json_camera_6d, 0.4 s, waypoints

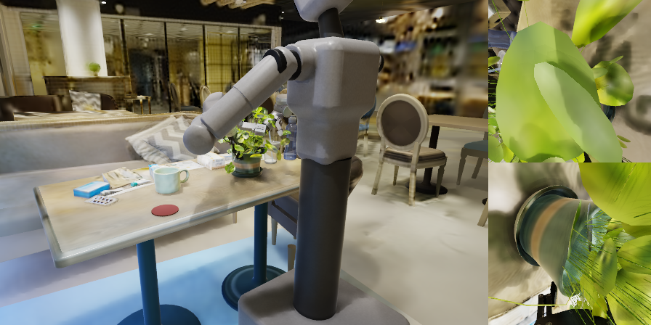R 12 -75 1456, -69 72 -9, -50 -56 -66, 59. L -10 -48 1346, 32 56 76, -18 83 -53, 58. Camera 433, 0 -96 -27
{"right": {"position": [0.012, -0.075, 1.456], "rotation": [0.523, 0.408, -0.748, -0.503, -0.561, -0.657], "gripper": 0.059}, "left": {"position": [-0.010, -0.048, 1.346], "rotation": [0.929, -0.034, -0.368, -0.180, 0.828, -0.530], "gripper": 0.058}}

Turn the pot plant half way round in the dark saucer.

{"right": {"position": [-0.012, -0.077, 1.447], "rotation": [0.585, 0.429, -0.688, -0.425, -0.561, -0.711], "gripper": 0.056}, "left": {"position": [0.010, -0.050, 1.343], "rotation": [0.944, -0.101, -0.313, -0.087, 0.841, -0.534], "gripper": 0.056}}
